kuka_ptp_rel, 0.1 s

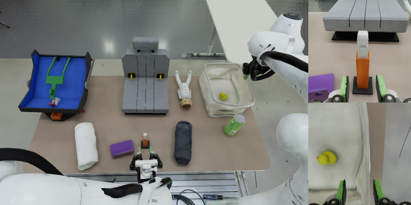R joints -8 16 -3 -92 1 108 -11, 633 -534 179, 2 1 -100, 0 -100 -1, 40. L joints -47 3 -36 -146 85 104 -148, 278 14 81, 96 5 -28, 5 -100 1, 40. Camera 0 2 897, 55 -3 -83, -2 -100 3

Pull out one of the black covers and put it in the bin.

R: PTP_REL {A1 0.29, A2 -1.05, A3 0.26, A4 -1.54, A5 0.08, A6 1.30, A7 0.55}
R: GRIP(40.4)
L: PTP_REL {A1 -0.27, A2 -1.24, A3 -0.29, A4 0.28, A5 -3.64, A6 0.07, A7 2.72}
L: GRIP(40.0)
